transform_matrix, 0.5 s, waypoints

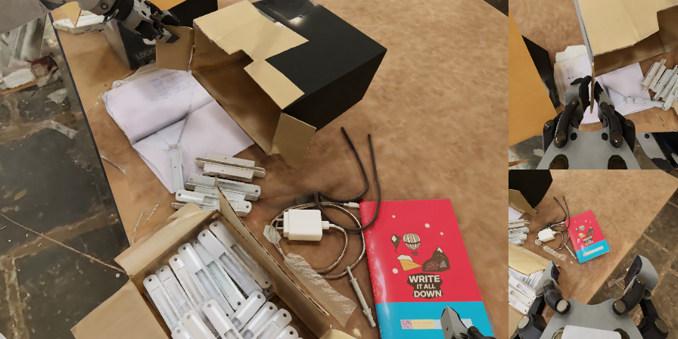R 458 -338 260, 79 22 -57, 29 -96 2, 121. L 644 377 202, 61 -28 -74, -50 -86 -8, 4. Camera 196 -203 714, 46 37 -81, 63 -78 0
right matrix: 0.541 0.288 0.790 0.458 0.184 -0.957 0.223 -0.338 0.820 0.024 -0.571 0.260; gripper: 0.121
left matrix: 0.618 -0.496 0.610 0.644 -0.416 -0.865 -0.281 0.377 0.667 -0.080 -0.740 0.202; gripper: 0.004

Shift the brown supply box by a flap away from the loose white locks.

left matrix: 0.731 -0.338 0.593 0.684 -0.325 -0.936 -0.133 0.358 0.600 -0.095 -0.794 0.215; gripper: 0.002
